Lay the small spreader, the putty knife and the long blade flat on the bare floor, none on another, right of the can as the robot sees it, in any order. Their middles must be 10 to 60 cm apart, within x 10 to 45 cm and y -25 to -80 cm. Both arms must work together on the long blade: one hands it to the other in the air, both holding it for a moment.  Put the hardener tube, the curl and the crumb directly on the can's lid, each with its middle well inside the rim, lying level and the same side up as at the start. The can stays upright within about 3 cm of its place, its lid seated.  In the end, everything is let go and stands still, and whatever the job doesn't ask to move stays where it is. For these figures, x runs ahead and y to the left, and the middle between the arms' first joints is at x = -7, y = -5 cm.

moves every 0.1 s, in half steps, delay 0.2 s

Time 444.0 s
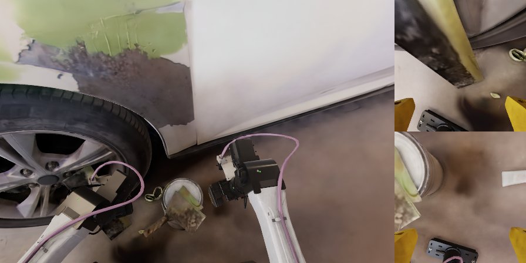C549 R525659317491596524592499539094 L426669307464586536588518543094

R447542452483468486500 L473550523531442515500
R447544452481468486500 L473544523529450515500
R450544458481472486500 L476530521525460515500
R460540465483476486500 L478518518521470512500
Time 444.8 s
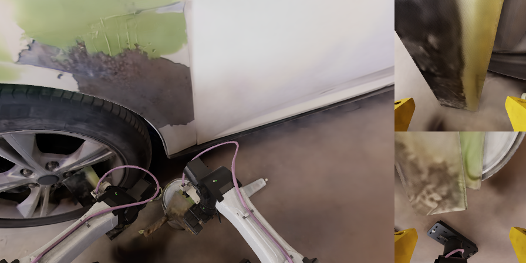C549 R506672303496600504570500571094 L423684312444576533561510579094

R485516488493490493500 L480498496501494512500
R487516489493492493500 L482498496499494512500
R489514489494492495500 L483498494499494512500
R489512487494492495500 L481498494497496512500
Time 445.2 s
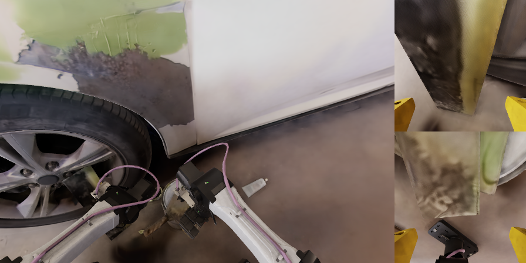C549 R503674301498600501567501575094 L423685313443575534559508580094

R489512489494492495500 L481498494499496512500
R489514489494494495500 L481498494499496512500
R493512491494496495500 L485498494497496512500
R497508492 L487498495497498510500
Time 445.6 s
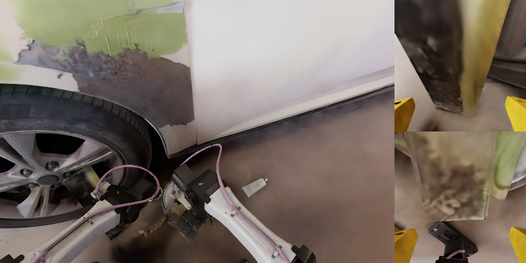C549 R501675300499600499563501577094 L422685313441574533558509581094

R501504494 L489498495497498508500
R501502494 L489496493497498508500
R502502496 L489496493497498508500
R502502496 L491498493497500506500
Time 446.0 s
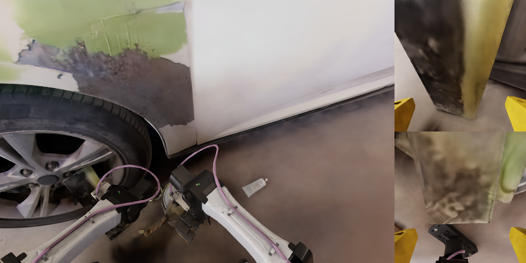C549 R501676300500600499563501578094 L422685313440573533557510582094

R502502496 L494498495
R502500496 L496500496
R502500496
hold
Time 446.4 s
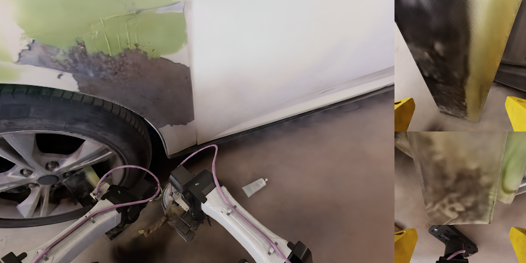C549 R501676300500600498563501578094 L421685312438571532556512582094

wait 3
R498510498 L496502504502500498500
R494522495500502500500 L489506509506498499500
R494532495 L482516514506498499500
R494536499 L480522520506500499500
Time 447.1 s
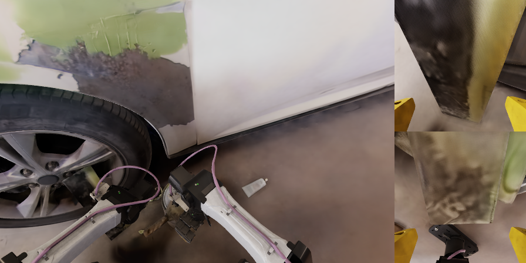C549 R501677299501600497563501578094 L420685312437571531556513582094

R493526505506504505500 L476522514506504497500
R491518509506502505500 L475516507506506497500
R491508509505502507500 L487506509506506497500
R493502507505500507500 L499500512506506497500
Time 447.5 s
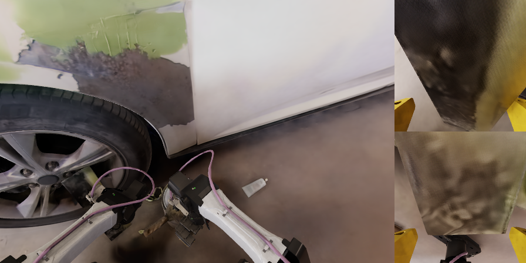C549 R501683297503600495564502577094 L414690311436571530553513584094

R495502506504500504478 L506500515504506498500
R498500504504500502478 L507500511
R498498504504500502488 L505498511
R498498504504500502494 L505498509
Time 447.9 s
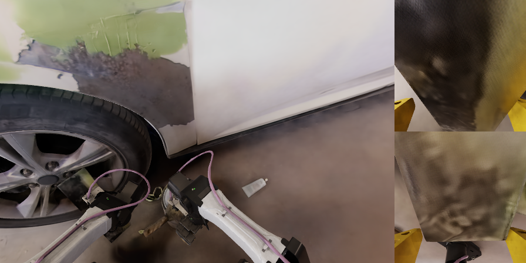C549 R501683298502600496564502577082 L413690312437571531555512583094

R498498504504500504494 L505498509
R498498502504500504494 L503498506
R498498502504500502504 L497504506
L491510507
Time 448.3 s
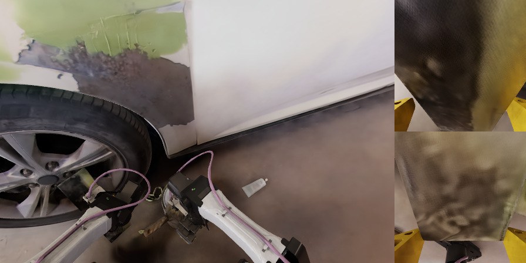C549 R501683298502600497564501577079 L414690313438571533556511582094

R500486502 L487516509
R500474500 L485520510
R516454502502506502500 L491516509
R532436505503512506500 L493516509
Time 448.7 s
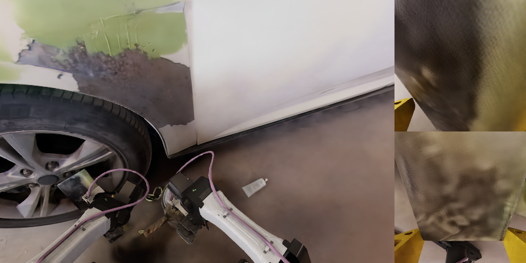C549 R500683298501600498564501577079 L412690313438571533556511582094

R560450507505518509500 L495518510
R582470505507524509500 L495518510
R593494500505522507500 L495518510498498498480
R591514496501518506500 L495518510498498498480
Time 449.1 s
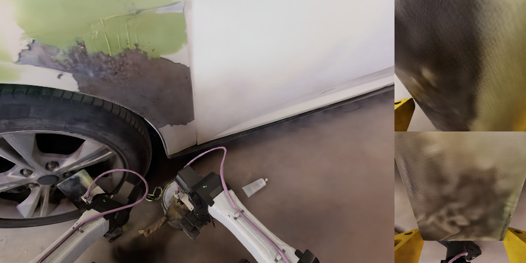C549 R507675301496600503572501569079 L412690313438571534557510582094

R585522497498516504500 L498516514502498496489
R580526501499512506500 L507516513
R576528504499510506500 L509510509506498497500
R574530504502508504500 L511504505510498499500
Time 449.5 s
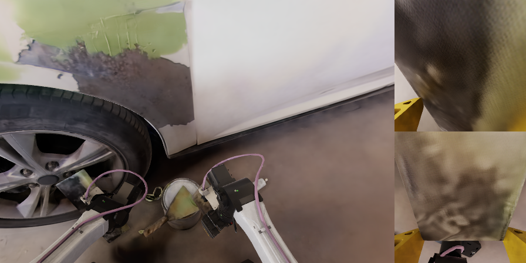C549 R524678300495600505583502556079 L411690312437570533556512582076

R572532506502506504500 L519488496524498505500
R572534508500506504500 L522470484535498508500
R565532509500504502500 L528448467532496505500
R557532510500500502500 L524436450522492502500
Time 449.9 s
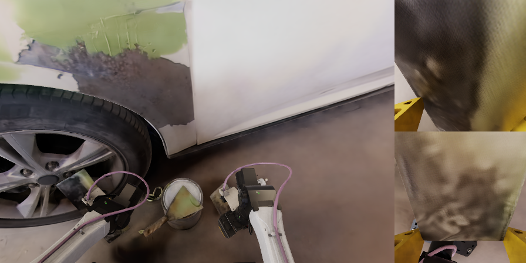C549 R537683300494600505589503545079 L414689312437567539558507581075

R545530509500498502500 L518436448510490501500
R553534508498500502500 L535446458499488492500
R564540507498504500500 L548460465486488482500
R572546508496506500500 L568476471475490473500
